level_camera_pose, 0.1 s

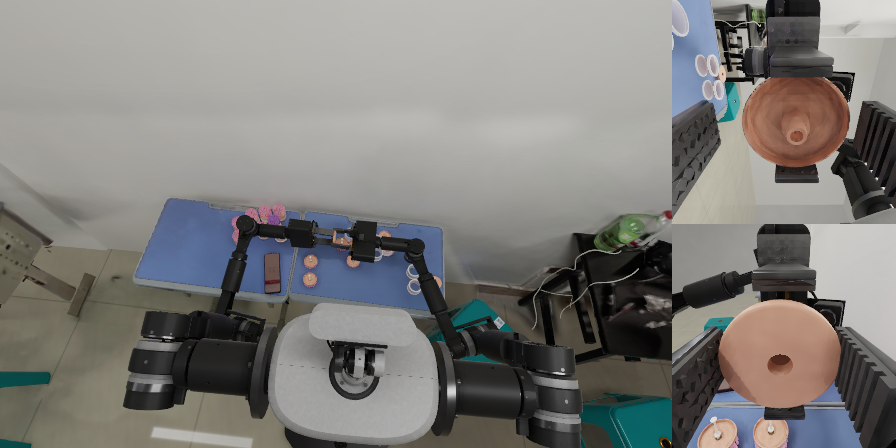R 15 1088 573, -99 0 11, 11 0 99, 50. L -5 1092 577, 99 0 -12, 0 -100 -1, 66. Camera 1301, 1 87 50, 100 -1 0
R504772393401500511511500599050 L499773394599500488500400499066

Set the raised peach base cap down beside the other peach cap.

R512772392401502511511500599045 L490774396599504488504400493066
